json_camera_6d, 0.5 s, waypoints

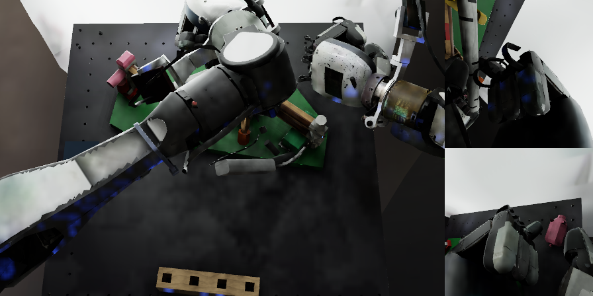R 203 -159 926, 15 -12 98, 97 23 -12, 34, tips 40 100 67, 43 41 73, 23 74 2, 36 73 -13, 47 71 -29. L -4 -106 791, 18 37 91, -30 -86 41, 12, tips 35 -91 74, 32 -50 76, 25 -73 17, 41 -70 5, 56 -67 -8. Camera 854, -3 -37 -93
{"right": {"position": [0.203, -0.159, 0.926], "rotation": [0.209, -0.967, -0.148, 0.966, 0.227, -0.122], "gripper": 0.034, "thumb": [0.040, 0.100, 0.067], "index": [0.043, 0.041, 0.073], "middle": [0.023, 0.074, 0.002], "ring": [0.036, 0.073, -0.013], "little": [0.047, 0.071, -0.029]}, "left": {"position": [-0.004, -0.106, 0.791], "rotation": [-0.936, 0.350, 0.045, -0.301, -0.859, 0.415], "gripper": 0.012, "thumb": [0.035, -0.091, 0.074], "index": [0.032, -0.050, 0.076], "middle": [0.025, -0.073, 0.017], "ring": [0.041, -0.070, 0.005], "little": [0.056, -0.067, -0.008]}}

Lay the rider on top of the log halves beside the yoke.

{"right": {"position": [0.203, -0.159, 0.926], "rotation": [0.210, -0.966, -0.149, 0.966, 0.228, -0.122], "gripper": 0.040, "thumb": [0.040, 0.100, 0.067], "index": [0.043, 0.042, 0.072], "middle": [0.023, 0.074, 0.002], "ring": [0.036, 0.073, -0.013], "little": [0.047, 0.071, -0.029]}, "left": {"position": [-0.004, -0.095, 0.818], "rotation": [-0.937, 0.347, 0.043, -0.299, -0.859, 0.415], "gripper": 0.000, "thumb": [0.035, -0.091, 0.074], "index": [0.032, -0.049, 0.076], "middle": [0.025, -0.073, 0.017], "ring": [0.041, -0.070, 0.005], "little": [0.056, -0.067, -0.008]}}
